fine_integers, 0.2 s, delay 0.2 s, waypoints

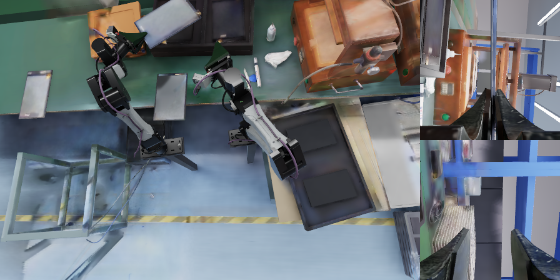R 287 -114 460, 91 42 1, -1 -1 100, 32. L 457 191 400, 70 -71 -3, 7 2 100, 3. Camera -266 -146 1281, 24 11 -96, -10 -98 -14
28662,-11431,45960,9642,15143,15328,3190,45735,19063,40026,14903,6673,5481,312

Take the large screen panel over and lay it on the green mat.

28793,-11694,44512,10187,15563,14887,3186,43228,24220,41067,14821,6357,6107,0
